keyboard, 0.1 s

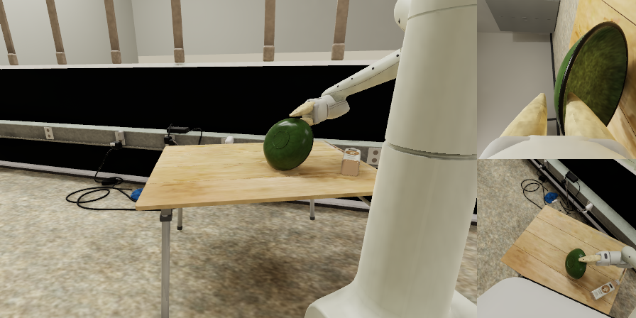R 187 160 918, -77 17 -62, 12 99 12, 32. Camera 332, 0 31 95, 100 0 0

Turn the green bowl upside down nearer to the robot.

> d4 f3 w3
